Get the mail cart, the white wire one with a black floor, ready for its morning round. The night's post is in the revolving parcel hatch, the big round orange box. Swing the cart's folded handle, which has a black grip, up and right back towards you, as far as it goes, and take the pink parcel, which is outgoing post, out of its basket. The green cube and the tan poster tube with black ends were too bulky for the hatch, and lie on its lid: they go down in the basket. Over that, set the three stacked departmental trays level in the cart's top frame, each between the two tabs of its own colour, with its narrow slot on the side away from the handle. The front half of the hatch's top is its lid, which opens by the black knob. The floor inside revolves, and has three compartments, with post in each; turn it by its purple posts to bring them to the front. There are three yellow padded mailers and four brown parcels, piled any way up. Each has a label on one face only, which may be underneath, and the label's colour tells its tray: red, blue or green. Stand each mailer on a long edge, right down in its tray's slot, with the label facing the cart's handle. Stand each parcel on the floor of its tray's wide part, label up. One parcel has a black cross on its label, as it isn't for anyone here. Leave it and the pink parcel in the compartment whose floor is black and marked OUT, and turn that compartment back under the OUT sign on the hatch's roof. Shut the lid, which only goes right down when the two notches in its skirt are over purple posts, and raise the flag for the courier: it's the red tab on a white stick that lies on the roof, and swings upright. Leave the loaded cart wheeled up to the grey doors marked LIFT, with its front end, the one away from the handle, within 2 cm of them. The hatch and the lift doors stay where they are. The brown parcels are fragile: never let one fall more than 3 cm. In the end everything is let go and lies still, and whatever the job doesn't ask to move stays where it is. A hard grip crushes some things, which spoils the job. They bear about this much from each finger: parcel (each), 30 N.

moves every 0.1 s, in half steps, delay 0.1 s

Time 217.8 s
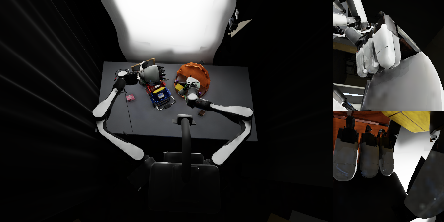C572 R534763379432568526451484414044 L501733378560572466577437501030

R454400465509480539490 L540518478500506480500
R464418472507484534490 L537516481497504492500
R469432476506484527490 L519508486497504497500
R485460489504492515490 L504504495
R496478498502498505490
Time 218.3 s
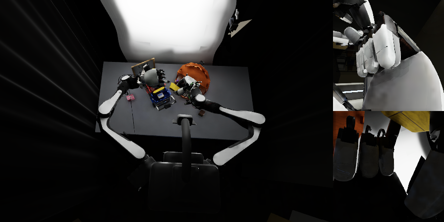C572 R523746371412545516471477407044 L505735375568564463568426497028

R500490500
R499490502
R499492502
R499492502
R499494502
